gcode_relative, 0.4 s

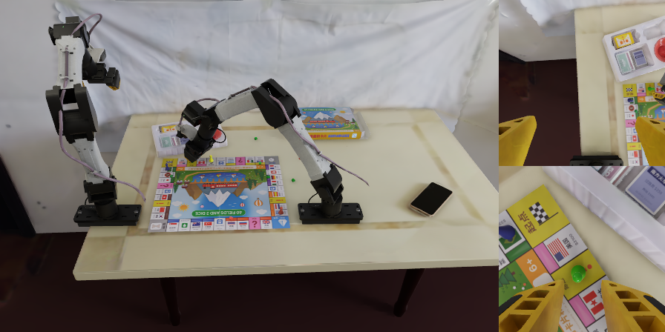R 291 107 33, 25 39 -89, 84 -54 1, 35. L 270 389 329, 48 -1 -87, -3 -100 0, 94. Camera -917 -80 923, 79 -1 -61, -1 -100 0

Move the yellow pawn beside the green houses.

T1 G91 G1 X-5.5 Y-56.8 Z2.7 A0.1 B-0.1 C-3.1 S35.5
